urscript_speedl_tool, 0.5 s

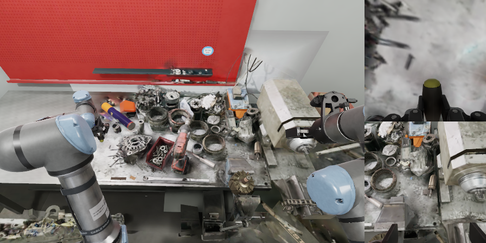R 410 518 406, 3 86 51, 100 -1 -4, 87. L -464 908 696, 0 100 0, -95 0 -32, 24. Camera 959, 1 74 67, 100 -1 0

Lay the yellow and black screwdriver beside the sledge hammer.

speedl(in_tool([0.000, 0.000, 0.000, 0.00, 0.00, 0.00]), a=5) # right
rq_move(1) # right
speedl(in_tool([0.001, 0.001, 0.001, 0.00, 0.00, 0.00]), a=5) # left
rq_move(255) # left
